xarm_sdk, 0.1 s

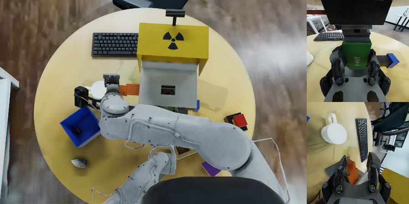R 547 194 213, 74 20 -65, 67 -14 73, 62. L 506 -19 109, 99 -11 1, -11 -99 1, 66. Camera 182 41 1030, 33 -1 -94, -2 -100 0
right.set_servo_cartesian([546.6, 193.8, 212.9, 131.7, -13.8, 93.5])
right.set_gripper_position(438)
left.set_servo_cartesian([505.8, -19.0, 109.3, 55.9, -89.2, 118.0])
left.set_gripper_position(463)

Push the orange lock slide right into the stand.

right.set_servo_cartesian([555.3, 194.9, 205.7, 131.4, -13.5, 93.5])
right.set_gripper_position(442)
left.set_servo_cartesian([504.8, -19.9, 115.3, 60.0, -89.2, 113.8])
left.set_gripper_position(209)
